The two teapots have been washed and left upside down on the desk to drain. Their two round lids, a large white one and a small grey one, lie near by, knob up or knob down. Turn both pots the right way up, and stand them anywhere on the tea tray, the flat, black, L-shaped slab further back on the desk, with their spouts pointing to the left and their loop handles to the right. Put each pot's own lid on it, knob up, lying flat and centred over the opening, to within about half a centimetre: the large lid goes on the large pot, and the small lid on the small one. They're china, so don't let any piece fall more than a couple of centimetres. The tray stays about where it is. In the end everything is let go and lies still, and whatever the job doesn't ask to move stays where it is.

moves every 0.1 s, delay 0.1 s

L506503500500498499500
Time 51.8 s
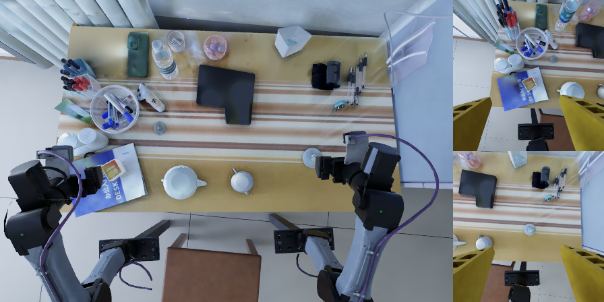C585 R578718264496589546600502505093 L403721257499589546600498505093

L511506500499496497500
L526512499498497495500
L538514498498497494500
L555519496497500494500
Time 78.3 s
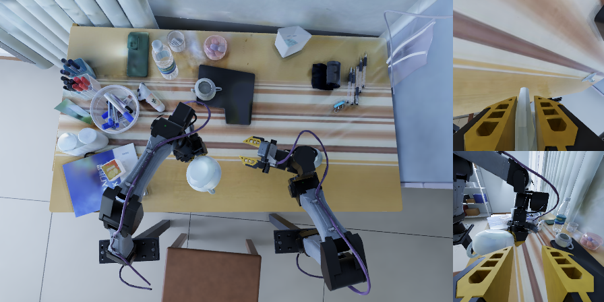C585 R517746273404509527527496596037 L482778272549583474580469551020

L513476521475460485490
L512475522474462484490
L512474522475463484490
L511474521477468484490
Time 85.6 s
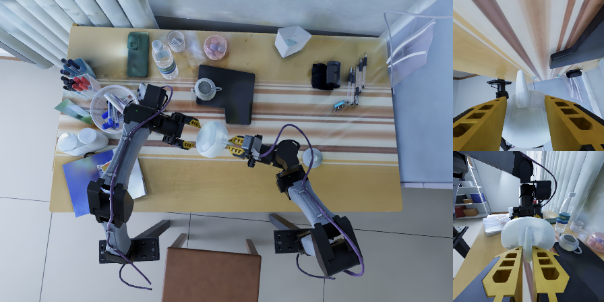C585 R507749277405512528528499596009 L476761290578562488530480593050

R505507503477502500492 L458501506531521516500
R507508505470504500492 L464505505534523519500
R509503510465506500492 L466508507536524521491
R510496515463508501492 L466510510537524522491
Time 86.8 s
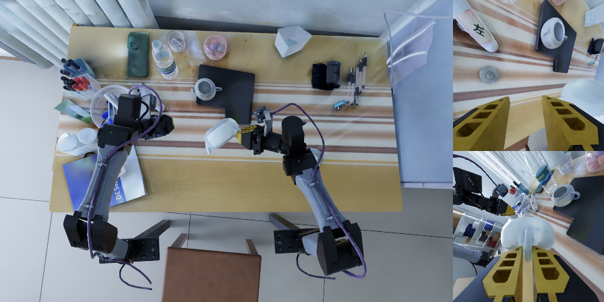C585 R515749287412538528547576544009 L453764295542586528589455502041

R511512510452513501492 L475517528537518533500
R511512508452514501492 L478521525535516532500
R511510507452514502492 L480533518526512527500
R511509506452515502492 L483541512519508522500
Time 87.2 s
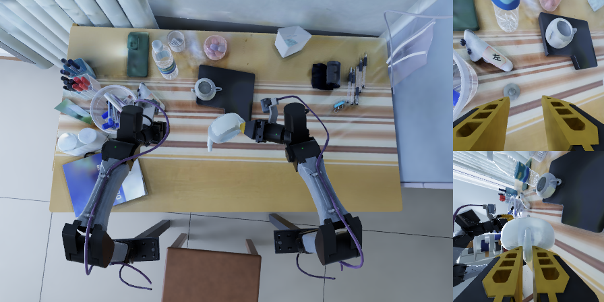C585 R518749293416548525550586505009 L447772296529584545595482473041

R511509505452515502492 L486536511512503516500
R511509503452516502492 L489531510508500511500
R511510502451516503492 L492520512506498508500
R510510500451517503492 L493519510504497506500
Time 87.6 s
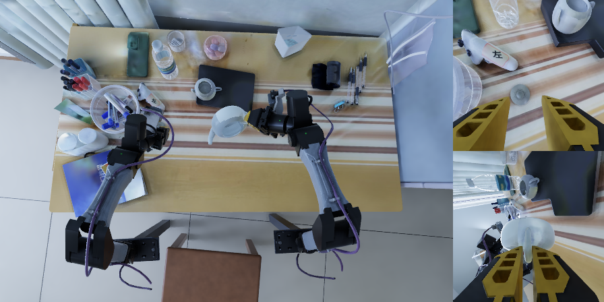C585 R521749299420556521547581465009 L445778297524582551594492467041

R510510500450517503492 L493519506502497506500
R510510498450517502492 L493522504500497506500
R510510497450518502492 L492522502499497506500
R510511496449518502492 L492522502499497506500
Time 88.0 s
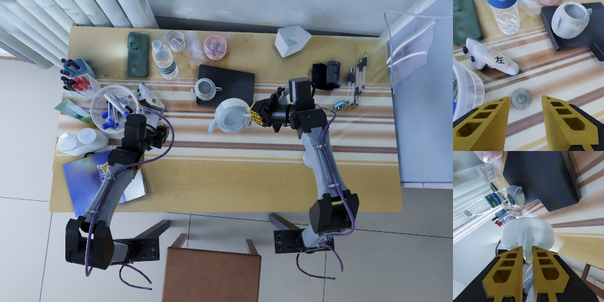C585 R524750305423562514537563432009 L445778299524581553594494467041

R510513495449519502492 L493520501498497505500
R510515495448519502492 L495512501499498504500
R510519498452519503492 L497504502
R509522502456518503492 L499499502
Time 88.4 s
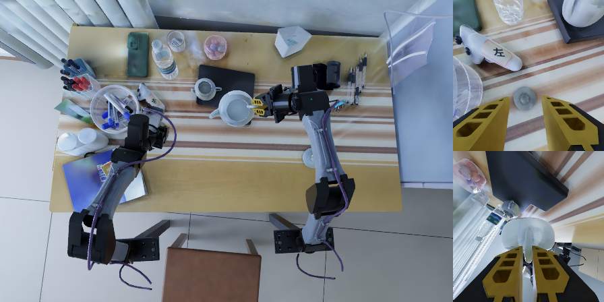C585 R527752312425566508522535409009 L444784299519583552595498469041

R507530500462514503492
R504537497467511504492
R502536487472506504492
R500531481476504504492
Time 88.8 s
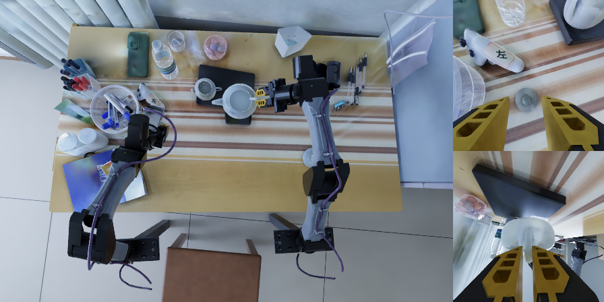C585 R529762318427568504510517402009 L443783299518583553595499469041

R499519480481502504492
R498512480483501505492
R498508482485501505492
R498507482485500505492
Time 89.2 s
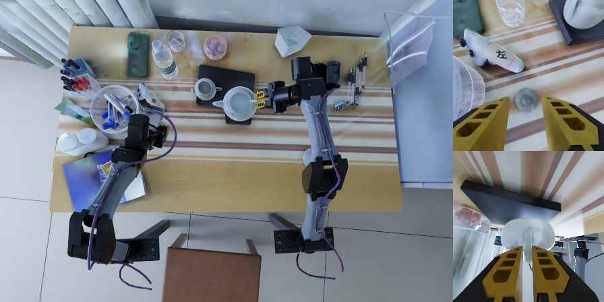C585 R530765318427569502509512401009 L443783299518583553595499469041

R498507482485500505492
R498507483486500505492
R497506484486500505492
R497504484488500505492
R497499486490500505492
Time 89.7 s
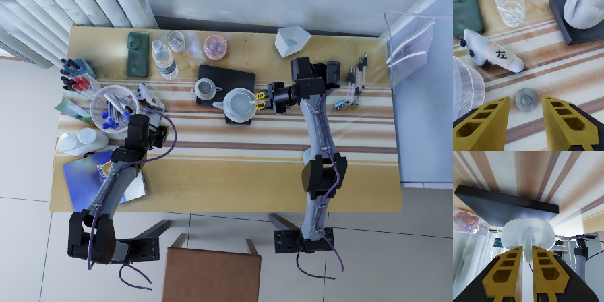C585 R530768316426568498508506401009 L443783299518583553595499469041

R497495489493500504492
R498495491495500502492
R499497494496500501492
R500498497
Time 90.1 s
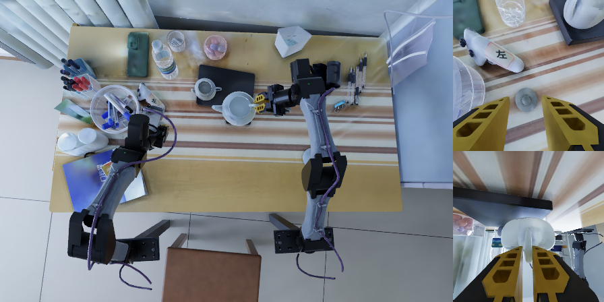C585 R529767314424565494508501400009 L443783299518583553595499469041

hold
hold
hold
hold
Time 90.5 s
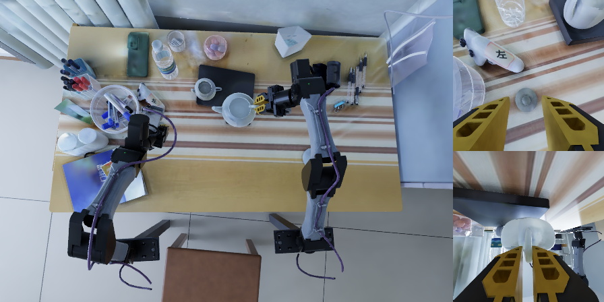C585 R529766314424564494508500400009 L443783299518583553595499469041

hold
hold
R501502500
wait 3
R500504502 L500504503502499499500
R500507503502500500492 L501508506504500499500
R501511504 L500518504503500499500
R501512505 L500526503502500499500
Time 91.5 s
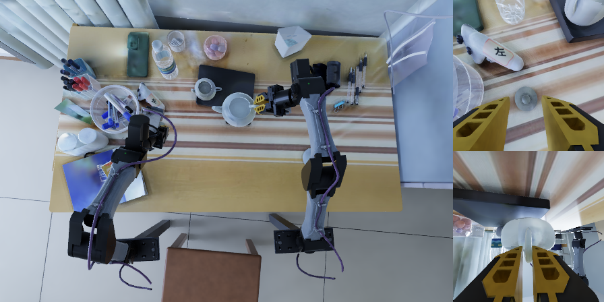C585 R529767314424564494508500400009 L443786298518583552595498469041

R501515503501500499492 L500524503502499500500
R501517502 L500519504502499499500
R501515501 L501507507504500499500
R501512501 L502499509505500499500
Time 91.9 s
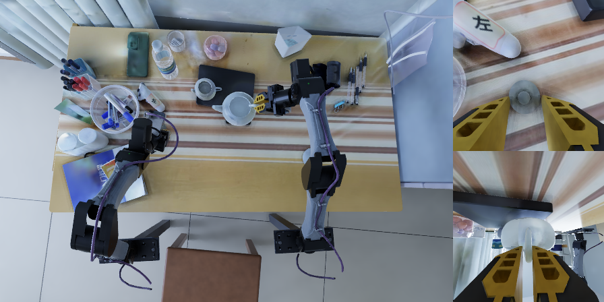C585 R529769315424564494508501400009 L443794297518585550595498469041

R501509501 L501499507504500499500
R501508500 L501499506503500499500
R501508500 L501499506503500499500
R501508500 L501500506503500499500
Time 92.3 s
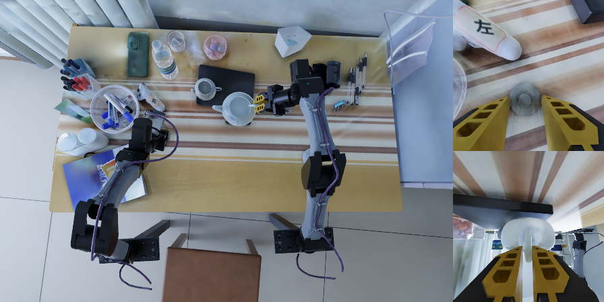C585 R529770315424564494508500400009 L443794297518584551595498469041

R501505501500500499528 L501500505
R501503501501500499528 L500499503
R501504501501500499521
R503506500500500497500
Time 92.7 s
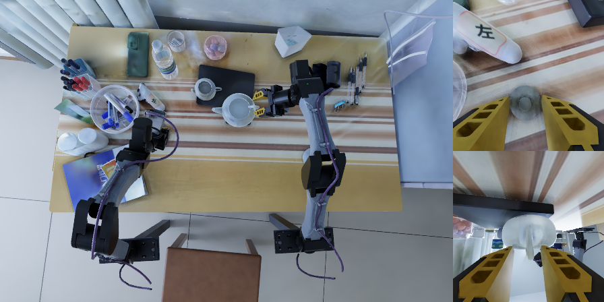C585 R529770315422562495508501400035 L443794298518583553595499469041

R503506499499500497500
R503505499499500497500
R504505499499500497500
R503505499499500497500
R504498496498500496500 L501500500500500500460
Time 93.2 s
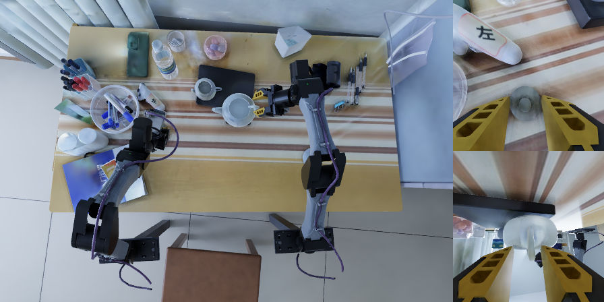C585 R529770315422563495508502400036 L443794299518583553595499469041

R504490494497499497500 L501500500500500500460
R506473500508497495512 L500501498499500500483
R508457508519495493512 L499503497498499500487
R522456495529490487507 L499503497498499500487
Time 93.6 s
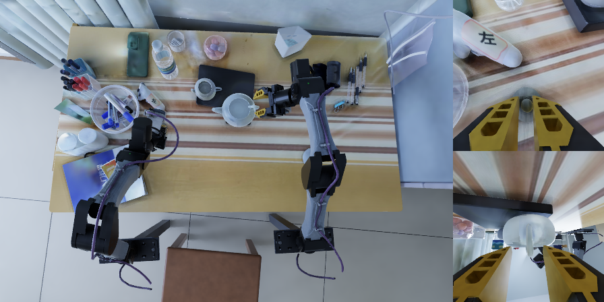C585 R530769316425566495509504400047 L443793299519582554595499469015

R535450481536486481500 L499502497498500500487
R547455468539482475500 L497499491495499501490
R553465469541479471500 L496496485492499502490
R557484469538476467500 L502478489492500502490
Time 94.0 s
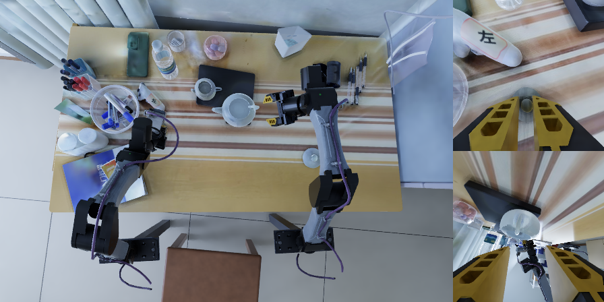C585 R541756304439579507526528408048 L443793299519582554595499469015

R559497470534475463500 L507459495493500502490
R561502471530473461500 L523445510496502501490
R562501472528471459500 L538433526501503500490
R563501474525470457500 L549434536503504499490
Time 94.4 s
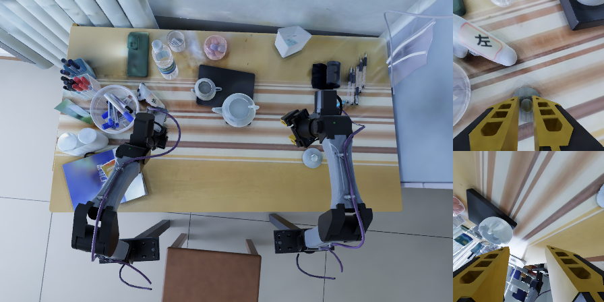C585 R556759289464592514557534425048 L449782301520586547594498465015

R564503475523470456500 L551450535500504500490
R562511476518473458500 L548473532495503502490
R559517477515475461500 L547485530493503503490
R546525484510481469500 L546486534497503502490
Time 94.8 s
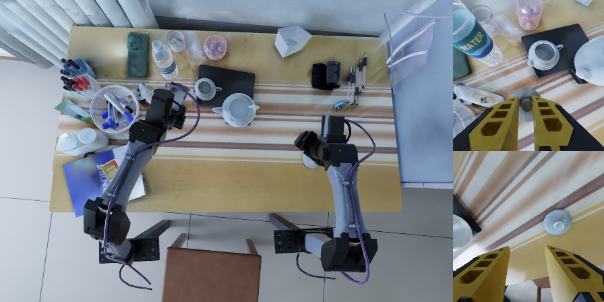C585 R571767275493598520583517447048 L468768316525584548590497457015

R534530490508486477500 L546484538501502500490
R521524501507491485500 L537497534502501499490
R514516506507494490500 L528511529502500499490
R510501513508496493500 L513523514499498501490
